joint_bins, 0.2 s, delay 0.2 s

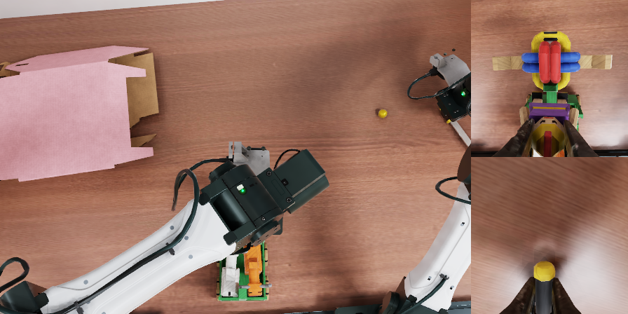R joints -28 137 107 -55 -1 -48, 422 -461 15, 7 -2 -100, 36 -93 4, 10. L joints -59 92 86 -77 -14 -53, 194 6 211, 27 2 -96, -9 -99 -5, 18. Camera 38 20 909, 33 -1 -94, -7 -100 -1

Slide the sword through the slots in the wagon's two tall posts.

128 125 132 118 128 128 0 128 128 129 127 128 127 0
